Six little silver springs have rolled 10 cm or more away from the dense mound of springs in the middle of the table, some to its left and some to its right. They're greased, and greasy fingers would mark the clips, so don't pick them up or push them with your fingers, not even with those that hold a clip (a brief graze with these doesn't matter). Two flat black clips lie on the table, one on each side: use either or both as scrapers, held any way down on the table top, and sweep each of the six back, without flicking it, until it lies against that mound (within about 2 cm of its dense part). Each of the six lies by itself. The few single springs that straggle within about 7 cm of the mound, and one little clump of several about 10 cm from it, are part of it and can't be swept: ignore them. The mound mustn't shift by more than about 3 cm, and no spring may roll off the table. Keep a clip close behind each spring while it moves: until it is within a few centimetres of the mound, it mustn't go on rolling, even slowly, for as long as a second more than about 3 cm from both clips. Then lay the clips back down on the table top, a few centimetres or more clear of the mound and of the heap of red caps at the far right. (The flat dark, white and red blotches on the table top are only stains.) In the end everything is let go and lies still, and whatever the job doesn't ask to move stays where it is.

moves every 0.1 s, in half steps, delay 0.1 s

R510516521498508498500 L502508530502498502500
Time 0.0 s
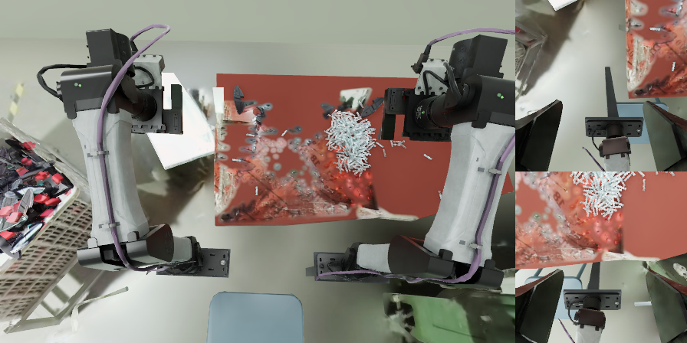C569 R580639326502589545600500495087 L443639330502590544600499497087

R521534545496516498500 L502514558506496504500
R528544558494522498500 L503520576508494503500
R533554568496526496500 L506522590510492505500
R535554570498530494500 L507522592512490505500
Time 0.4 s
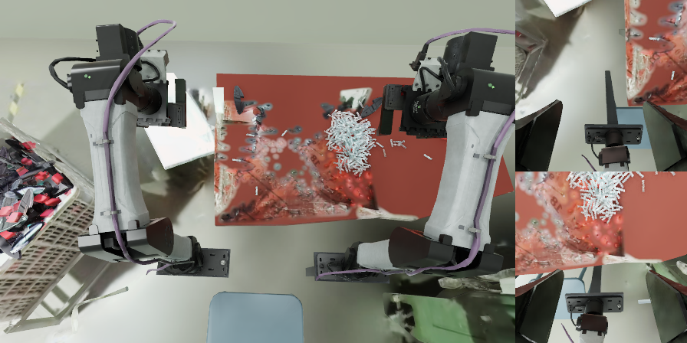C569 R582643331503591542600501490087 L444642337501589545600500498087

R537554572499532492500 L509522596514490505500
R530538556502526494500 L505514574512490503500
R530542554501524492500 L507514574512490503500
R530546554503526492500 L512516577514490503500
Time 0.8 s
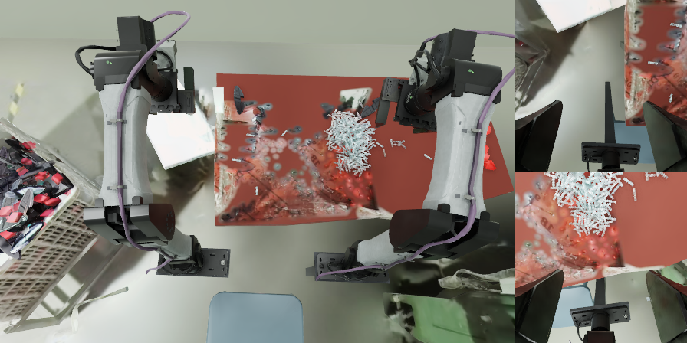C569 R587652340510592539598499478087 L446646349498587549600502501087

R533556564501530492500 L518522589516490505500
R526548552501524492500 L513516573514492503500
R526552554501524492500 L515520575514490503500
R526552554503526490500 L518524577514488503500
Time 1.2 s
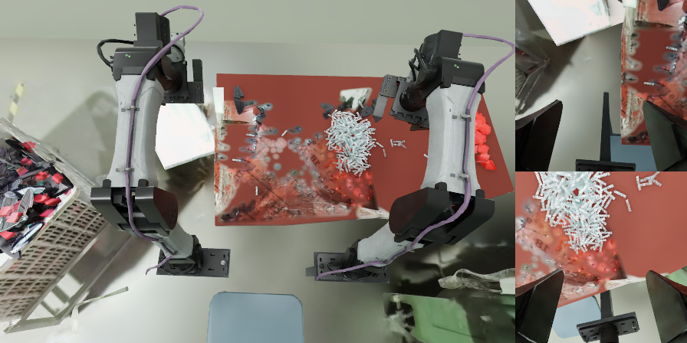C569 R590659347516592536594496467087 L448650359496585552600503504087

R529560562505528490500 L524532586514488503500
R522552551503524492500 L521526571512490503500
R522554551503524492500 L521528569512490501500
R522552555507526489500 L523526571514488501500
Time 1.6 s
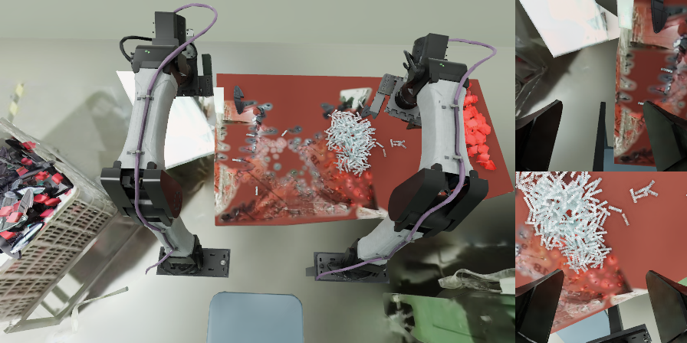C569 R594668354522591534590494457087 L452656369493583555600503507087

R525562562507528487500 L532536580516488501500
R518552549505524490500 L525532564512490501500
R518554553507524489500 L527534562512490501500
R518554557511526487500 L529538562514490501500
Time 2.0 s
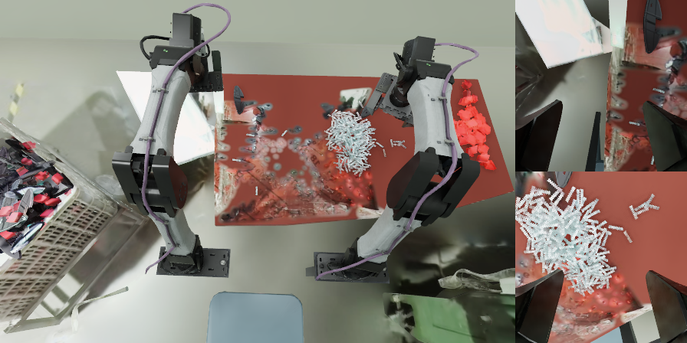C569 R597676362529590533585492447087 L457662377492581558599503510087

R521564567513530485500 L537548570514488501500
R516554551509524487500 L530544554510490501500
R516552553511524487500 L530552552510490501500
R516546557517526487500 L530552550510490501500
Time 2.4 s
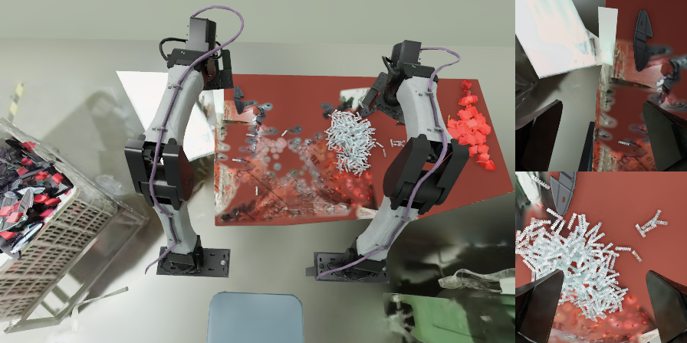C569 R599685369536587533578491438087 L462668385490578561599502513087

R517550569521530486500 L538560555512488501500
R512544557517524489500 L533552546510490499500
R510538557517522489500 L533560540508490499500
R508524562523522486500 L533560540510488499500
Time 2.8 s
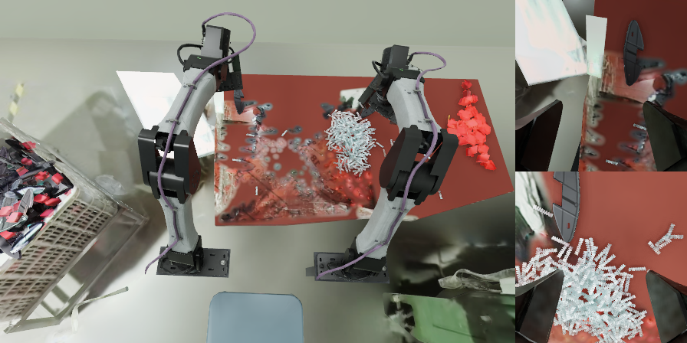C569 R600693376542584533571492430087 L468676390488576563599502516087

R509520570525524486500 L537566543510488499500
R506514562523520488500 L533558534508490501500
R506506554521516488500 L528556526506492502500
R507498544517514491500 L522548521506492502500
